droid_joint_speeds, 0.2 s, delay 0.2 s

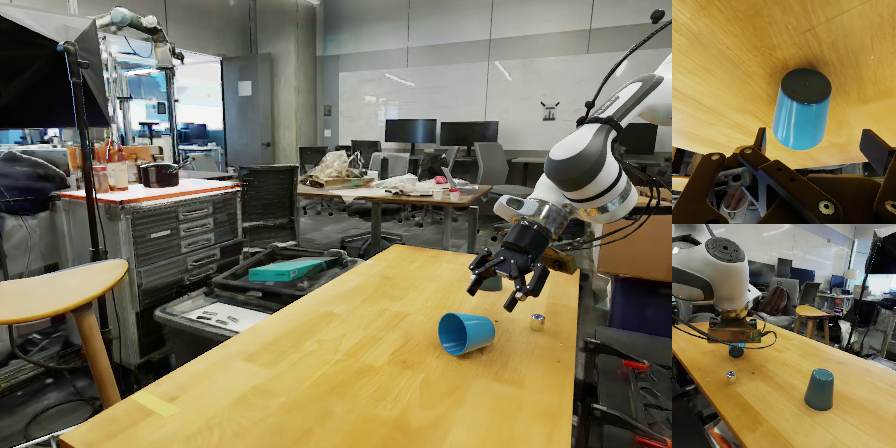R joints 69 -42 -97 -166 7 173 -97, 396 9 87, 34 57 -75, -86 52 1, 88. Camera 249 816 400, 50 -84 -21, -86 -51 0

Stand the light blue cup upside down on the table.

[0.96, 0.07, -0.57, 0.16, 0.10, 0.43, 0.09, 0.00]
